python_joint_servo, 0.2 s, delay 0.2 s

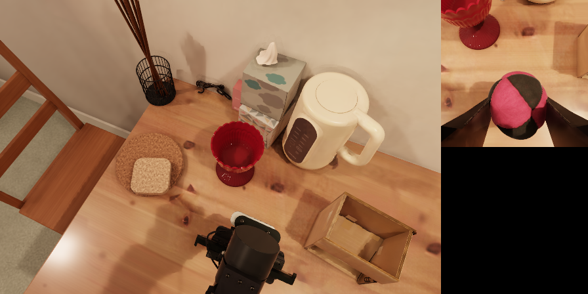R joints -3 92 80 -41 -1 -1, 421 -17 204, 59 0 -81, -1 -100 -1, 46. Camera 313 -6 784, 42 17 -89, 37 -93 -1
arm.servo_j([-0.054, 1.613, 1.398, -0.720, -0.026, -0.025])
arm.gripper.move(0.046)

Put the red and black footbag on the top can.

arm.servo_j([-0.052, 1.617, 1.372, -0.685, -0.015, -0.022])
arm.gripper.move(0.001)
